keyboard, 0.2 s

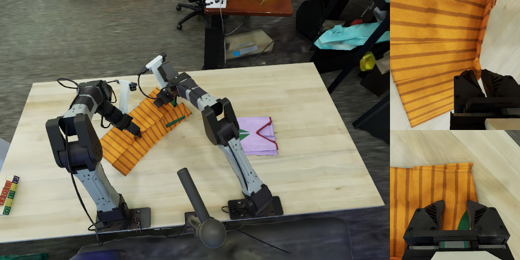R -163 836 632, -41 84 35, 64 -1 77, 47. L -251 779 420, 47 88 -10, 70 -44 -57, 11. Camera 851, -1 87 48, 100 1 0

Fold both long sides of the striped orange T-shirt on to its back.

R> r3 L> d9 f21 s5 k2 l3 x11
